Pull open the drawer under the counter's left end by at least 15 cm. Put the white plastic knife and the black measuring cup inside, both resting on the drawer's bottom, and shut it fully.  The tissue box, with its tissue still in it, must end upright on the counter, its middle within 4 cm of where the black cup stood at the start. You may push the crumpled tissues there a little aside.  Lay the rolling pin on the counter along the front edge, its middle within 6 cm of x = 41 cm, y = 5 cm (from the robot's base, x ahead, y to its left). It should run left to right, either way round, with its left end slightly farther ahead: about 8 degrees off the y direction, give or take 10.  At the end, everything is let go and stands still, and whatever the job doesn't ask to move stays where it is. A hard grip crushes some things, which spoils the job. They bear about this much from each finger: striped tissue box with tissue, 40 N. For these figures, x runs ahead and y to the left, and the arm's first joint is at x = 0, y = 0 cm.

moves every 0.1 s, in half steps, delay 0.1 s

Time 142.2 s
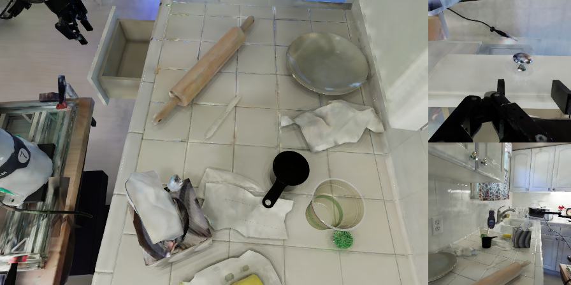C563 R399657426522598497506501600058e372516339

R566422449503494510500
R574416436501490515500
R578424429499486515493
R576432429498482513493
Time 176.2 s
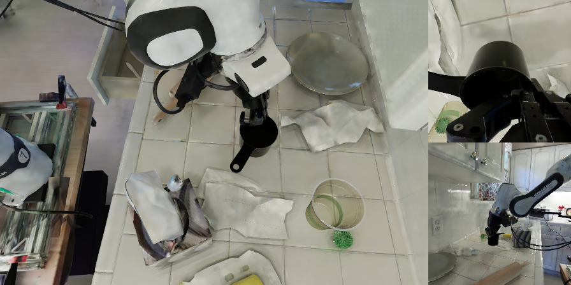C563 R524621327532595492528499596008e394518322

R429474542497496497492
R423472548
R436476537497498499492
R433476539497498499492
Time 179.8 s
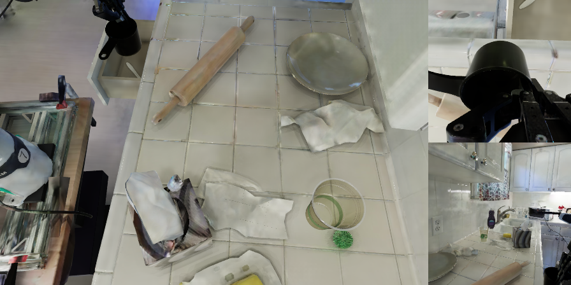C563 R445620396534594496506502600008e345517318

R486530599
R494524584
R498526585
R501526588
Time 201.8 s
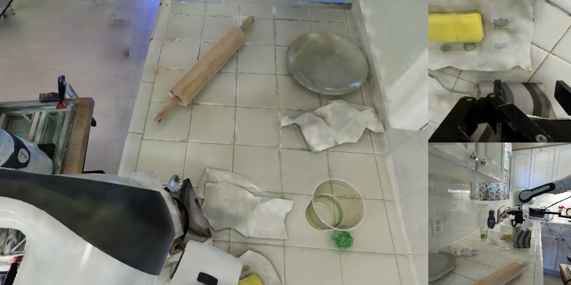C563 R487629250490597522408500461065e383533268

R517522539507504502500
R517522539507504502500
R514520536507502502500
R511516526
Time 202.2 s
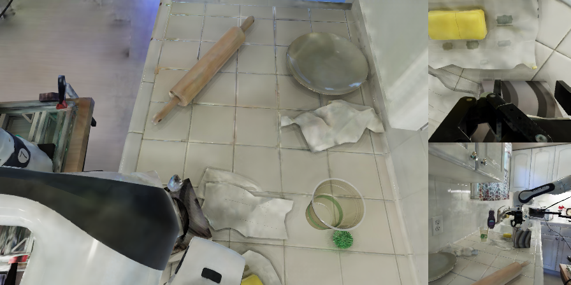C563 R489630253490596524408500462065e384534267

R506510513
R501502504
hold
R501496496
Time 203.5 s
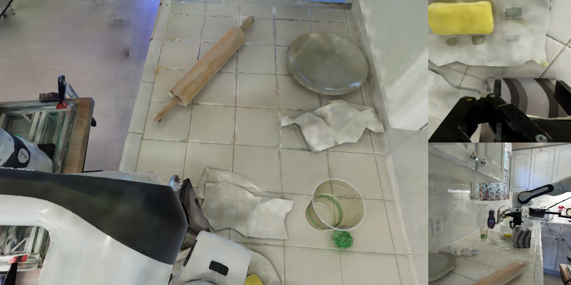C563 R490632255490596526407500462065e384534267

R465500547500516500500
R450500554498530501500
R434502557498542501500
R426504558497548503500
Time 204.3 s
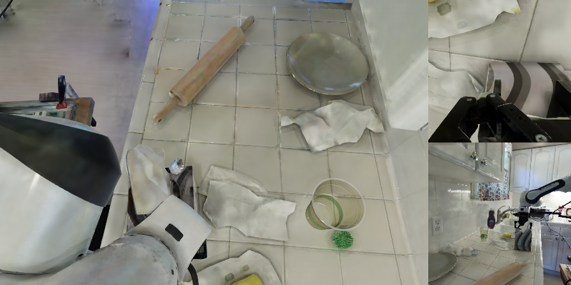C563 R478629269500596529400502495065e370524279

R447518570499554503500
R454512572502554499500
R461506574503554497500
R464502577505554496500
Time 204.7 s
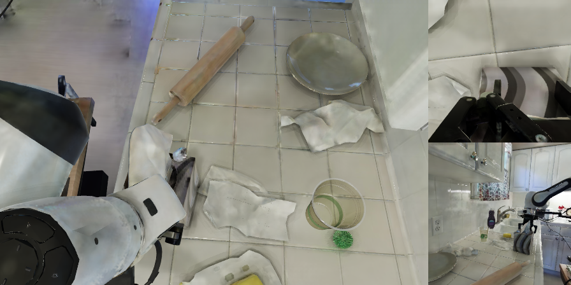C563 R471632277505597525403499523065e361521286

R468498578504554494500
R471496579504554494500
R477494579503554495500
R481494578503552495500
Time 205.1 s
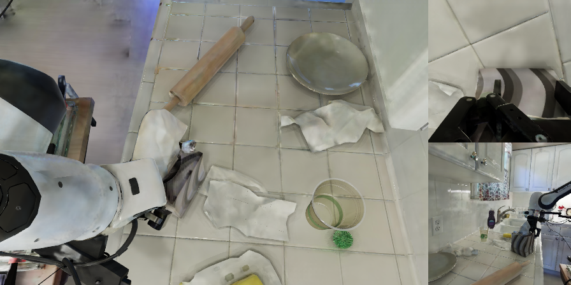C563 R467632287511597523413498549065e352520291

R485494578500552494500
R489494577500552494500
R496496577501552496500
R501496573499550496500
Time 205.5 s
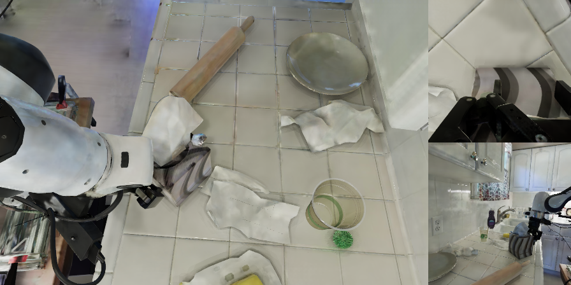C563 R466632297518596519430499571065e347520295

R501496556499538496500
R503496547499532496500
R504496539501528496500
R506496532501526496500
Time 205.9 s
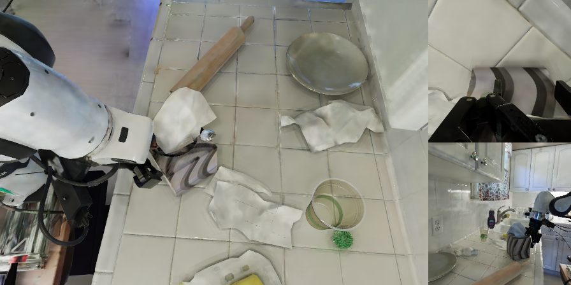C563 R467632306522596515445499584065e346519298

R505498530501522497500
R506498525499518498500
R504500518499512498500
R503500516499512498500
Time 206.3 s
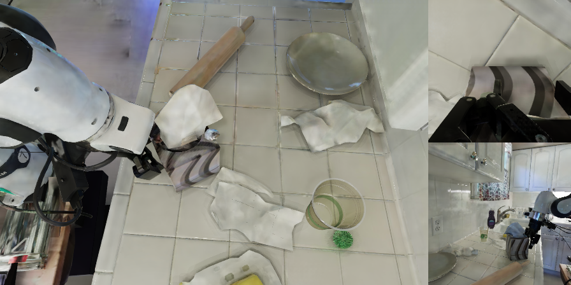C563 R468631310524596512455500589065e346519300

R505502515499512498500
R506502519499514498500
R506502519499512498500
R503502516502510499500
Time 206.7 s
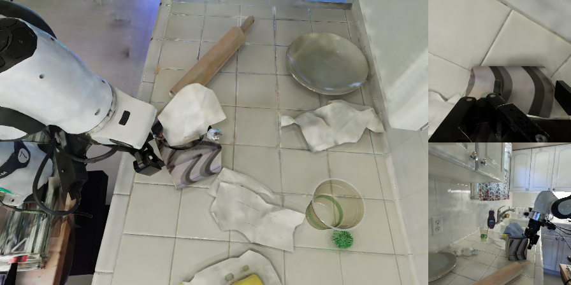C563 R469631312525596511460500592065e347518302

R501502508
R499500504
hold
hold
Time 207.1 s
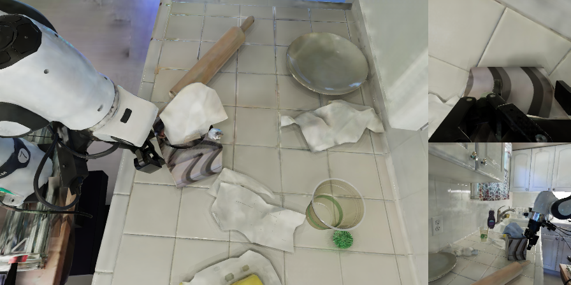C563 R470632313525596511463499593065e348518302

hold
hold
hold
hold
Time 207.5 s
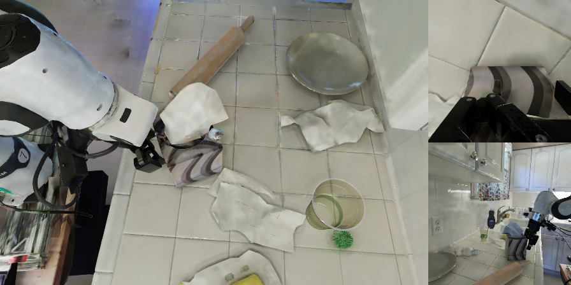C563 R470631313525596510463500593065e348518303

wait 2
R499500496
R501500491
R504500480499498498500
R507500468
R520500470500492500500
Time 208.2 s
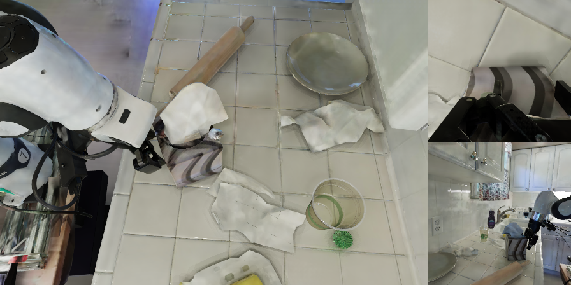C563 R470631312526596510464500593065e348518303

R534500474498488501500
R554500491498490501500
R570502507499492503500
R576504528499504503500
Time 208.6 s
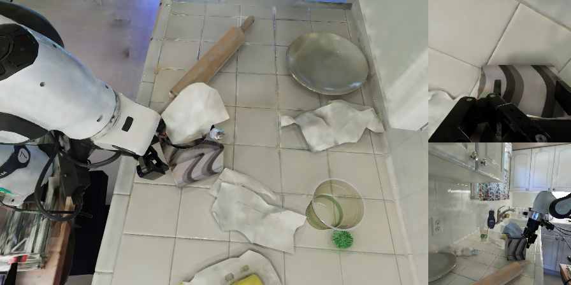C563 R473631310527596511462500593065e350517303

R577506538499516503500
R569506545497532503500
R558504549497542503500
R553504548497548503500
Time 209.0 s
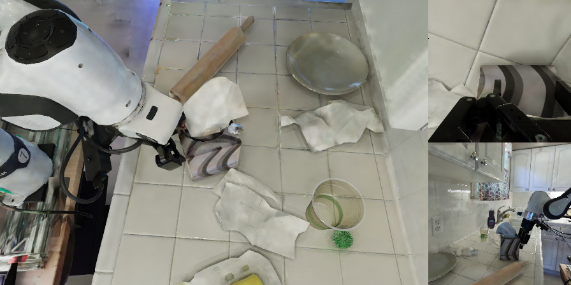C563 R481631316527596509472499596065e360515306

R551502540497550503500
R550502532496552501500
R553500527494552502500
R555502522494552502500
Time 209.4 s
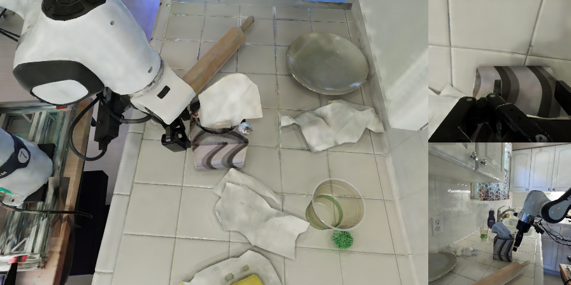C563 R487631324528596503498498600065e366514312

R559502521494552502500
R561502518494552502500
R561502514493552504500
R563502511494552506500
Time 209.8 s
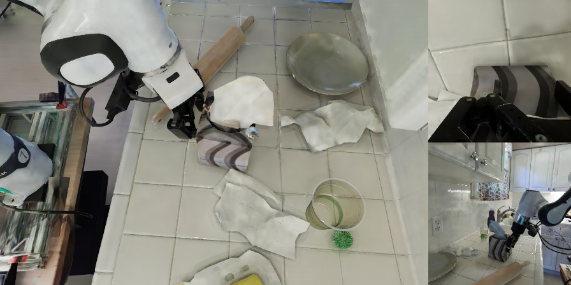C563 R493631330529596496525497597065e373514317

R563500507494552506500
R570500501493554504500
R570500496491552505500
R556500490491538505500
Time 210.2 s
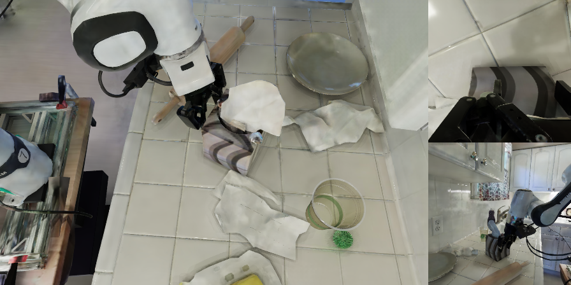C563 R501632333526596490550496587065e381515320

R552500485491532505500
R547500483491528505500
R544498479491526505500
R540498481491522505500
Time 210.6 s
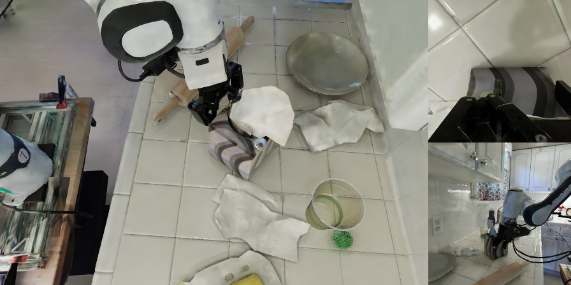C563 R508632334522596485565496576065e389516323

R534498483491518505500
R530496482491516505500
R528496483493514504500
R525496481493514504500
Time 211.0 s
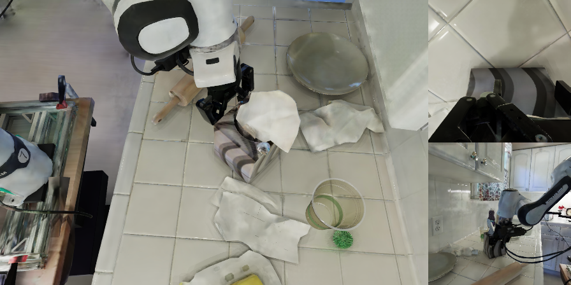C563 R511632333521596484571497570065e393517324

R524496482493512504500
R519496481491508505500
R513496483491506505500
R509496482493504504500
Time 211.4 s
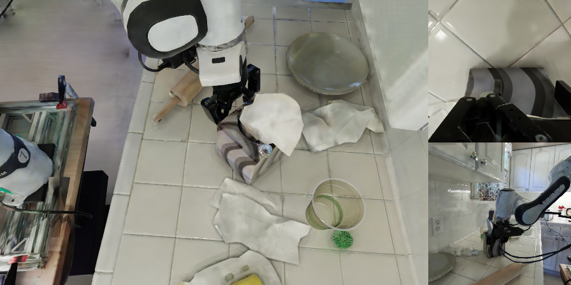C563 R514632333520596483575497566065e395518324

R507496483493502504500
R505496484493502504500
R505494484493502504500
R506496486492500502500
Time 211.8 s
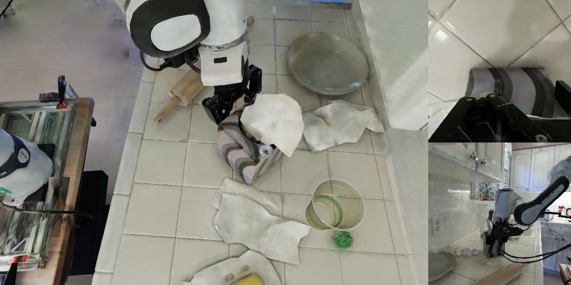C563 R514632332519597482575498566065e396518325

R505496488494500502500
R503500495
hold
hold
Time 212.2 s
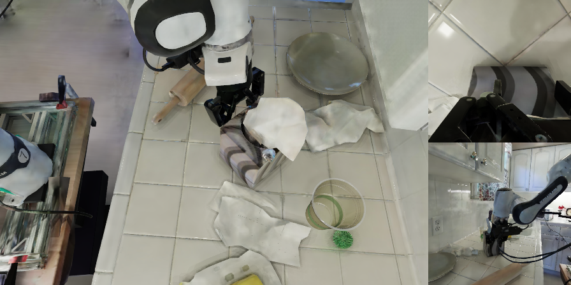C563 R515632330518596479576500565065e397519325

R497500503
R497500503
hold
hold
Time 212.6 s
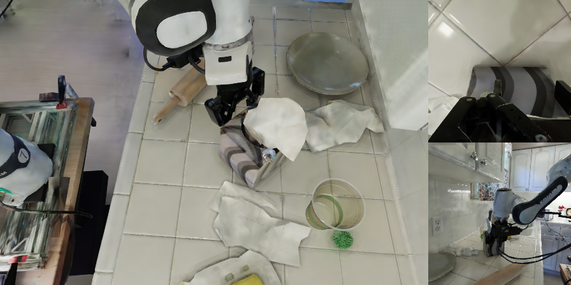C563 R515632331518596479575500566065e397519325

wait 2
R498500492500492500500
R497500484500484500500
R500500468500470500500
R502500455502458499500
R514498451503462497500
R521498453505472496500
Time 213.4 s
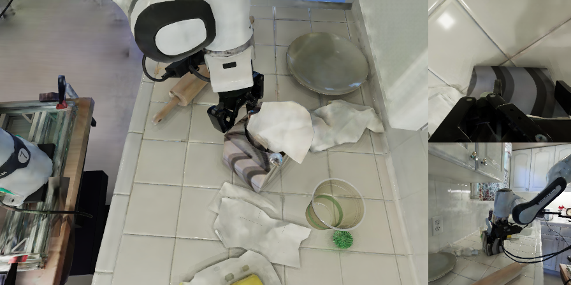C563 R516632326519596479567503574065e397519324

R518496471505482496500
R521498481507488496500
R525500488508492498500
R530500488506494498500
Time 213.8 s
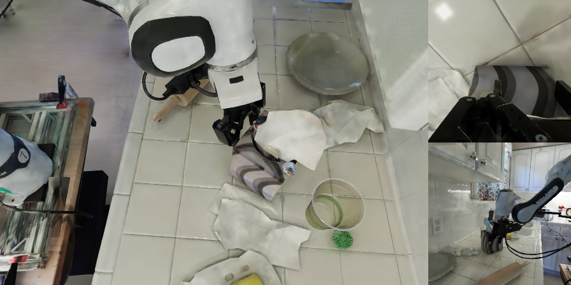C563 R517632321520596481561503579065e397519323

R534502487505496496500
R530502490505496496500
R529504491505496496500
R530504490506496498500
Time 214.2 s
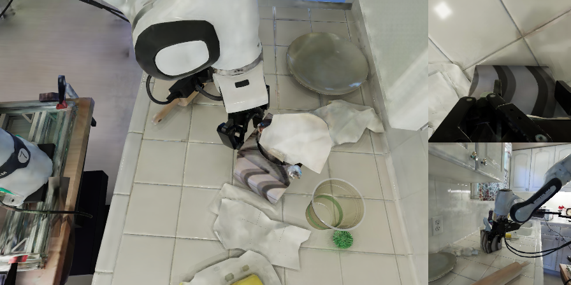C563 R520631319521596481560503580065e399519323

R532502488505496496500
R532502488505496496500
R527502491505496496500
R522504495506496498500
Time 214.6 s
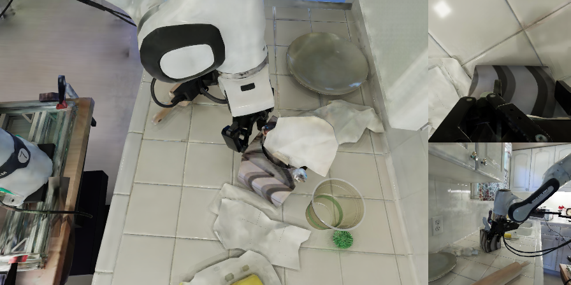C563 R522631318521596481560503580065e400520323

R518504498506496498500
R516502499506496498500
R515502499503496497500
R515502499
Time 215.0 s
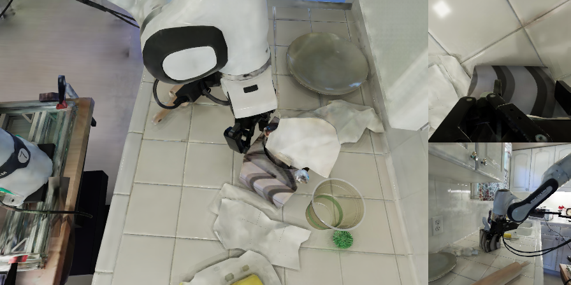C563 R522631317521596482560502580065e401520323

R513502500
R510502499
R506502500
R503500503
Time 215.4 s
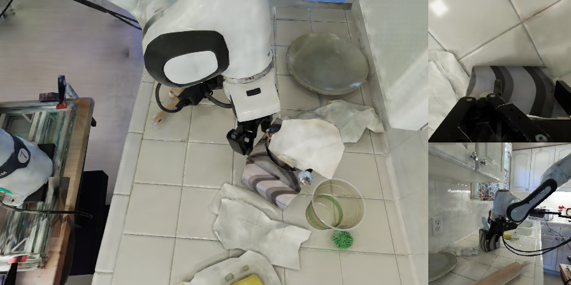C563 R524632317522596483559501581065e401521323

R499500504
R499500504
hold
hold
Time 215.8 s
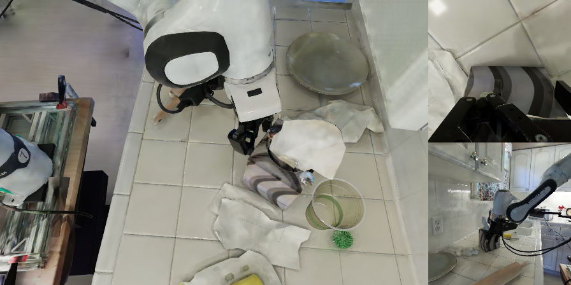C563 R524632317522596483558500581065e402521323

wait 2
R478490516501492502500
R457482531499482504500
R441476551501468508500
R426470564499458511500
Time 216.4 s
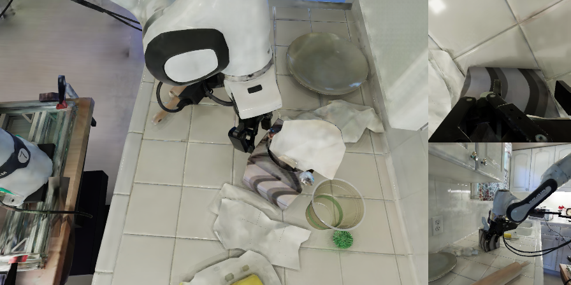C563 R524631320523596484554501584065e401520323

R425472568500450513500
R432474568498448513500
R439480566498446513508
R445486564499446515508
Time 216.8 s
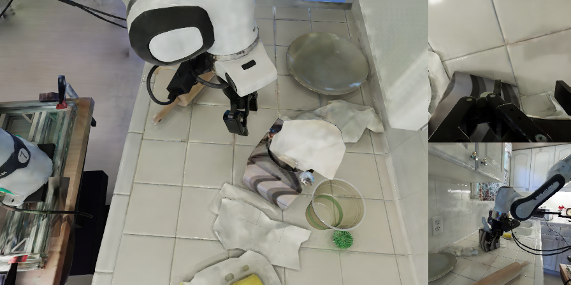C563 R518628330522597489532503595066e395518323

R449488563499446515509
R451488562497444516500
R453486563496444514505
R454484565496444514500
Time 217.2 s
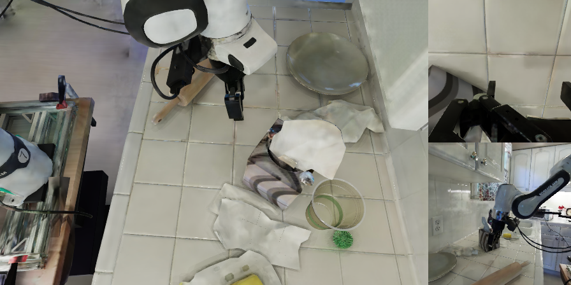C563 R514627340519598494504505600077e393518324

R458482564496446514506
R460482564497446516500
R462482565499446515506
R463484567499446515500
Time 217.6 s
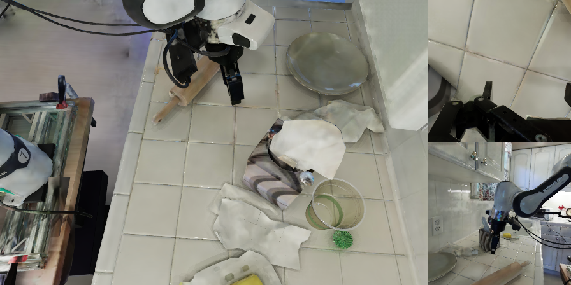C563 R510626350515599498475506597083e392517325

R462488571496444514500
R461492576496444514500
R462496584496444514500
R464500583496448514500
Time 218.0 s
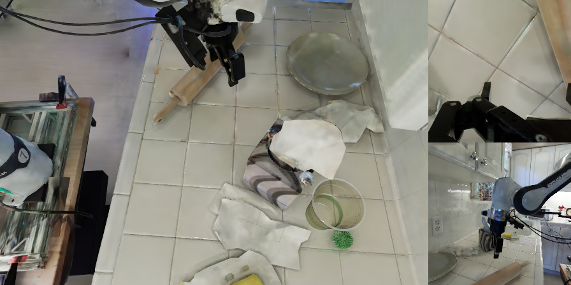C563 R505625361510600500449505586086e392517327

R474502563497462511500
R479504553497468511500
R481504544497472509500
R481502540497474509500
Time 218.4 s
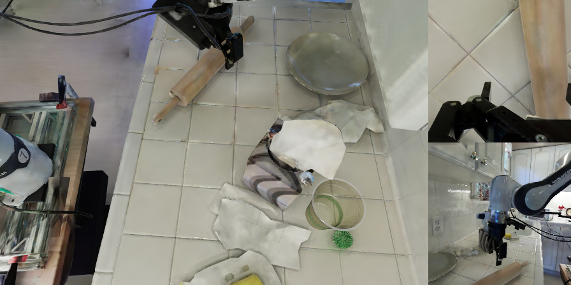C563 R501625372506600501432503573086e393518329

R483502537497478509500
R483500533496482508500
R485500526498486507500
R486498521498488507500
